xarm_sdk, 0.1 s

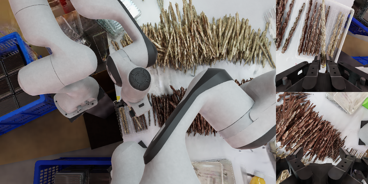R 331 -223 309, -1 -3 -100, -100 0 1, 85. L 118 30 75, -18 4 -98, -97 17 18, 11. Camera 73 -97 994, 12 14 -98, 77 -64 0
right.set_servo_cartesian([331.1, -222.6, 308.7, 179.2, -1.7, -90.2])
right.set_gripper_position(849)
left.set_servo_cartesian([118.4, 30.1, 74.7, 169.6, 0.4, -99.9])
left.set_gripper_position(110)

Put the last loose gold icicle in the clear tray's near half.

left.set_servo_cartesian([105.5, 30.3, 41.0, 168.8, 0.4, -113.0])
left.set_gripper_position(2)
